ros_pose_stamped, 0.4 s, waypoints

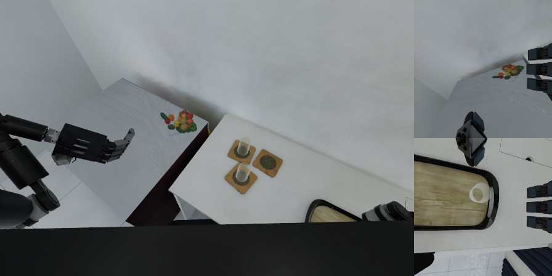R 83 -826 235, 9 17 -98, 92 36 15, 114, tips -110 -43 143, -160 -172 130, -136 -195 130, -108 -213 123. L 476 427 432, 90 30 -31, 29 -95 -9, 114, tips -112 41 144, -161 174 130, -136 197 129, -110 216 121. Base. Camera 43 -2 1006, 59 -1 -81, -2 -100 0
right_pose: {position: {x: 0.0825, y: -0.8256, z: 0.2346}, orientation: {x: -0.558, y: -0.824, z: -0.099, w: 0.010}}
right_gripper: {position: 0.1140}
right_thumb: {thumb_x: -0.1104, thumb_y: -0.0426, thumb_z: 0.1434}
right_index: {index_x: -0.1604, index_y: -0.1722, index_z: 0.1300}
right_middle: {middle_x: -0.1360, middle_y: -0.1953, middle_z: 0.1296}
right_ring: {ring_x: -0.1082, ring_y: -0.2126, ring_z: 0.1226}
left_pose: {position: {x: 0.4764, y: 0.4269, z: 0.4317}, orientation: {x: -0.804, y: -0.094, z: -0.575, w: 0.123}}
left_gripper: {position: 0.1140}
left_thumb: {thumb_x: -0.1116, thumb_y: 0.0412, thumb_z: 0.1442}
left_index: {index_x: -0.1607, index_y: 0.1741, index_z: 0.1301}
left_middle: {middle_x: -0.1361, middle_y: 0.1970, middle_z: 0.1295}
left_ring: {ring_x: -0.1097, ring_y: 0.2160, ring_z: 0.1211}
base: {forward: 0.0000, left: 0.0000, turn_left: 0.000}

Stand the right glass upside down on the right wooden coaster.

right_pose: {position: {x: 0.0782, y: -0.8190, z: 0.0855}, orientation: {x: -0.558, y: -0.824, z: -0.100, w: 0.009}}
right_thumb: {thumb_x: -0.1099, thumb_y: -0.0432, thumb_z: 0.1432}
right_index: {index_x: -0.1600, index_y: -0.1718, index_z: 0.1303}
right_middle: {middle_x: -0.1356, middle_y: -0.1949, middle_z: 0.1299}
right_ring: {ring_x: -0.1078, ring_y: -0.2121, ring_z: 0.1229}
left_thumb: {thumb_x: -0.1117, thumb_y: 0.0414, thumb_z: 0.1441}
left_index: {index_x: -0.1606, index_y: 0.1740, index_z: 0.1301}
left_ring: {ring_x: -0.1096, ring_y: 0.2159, ring_z: 0.1212}
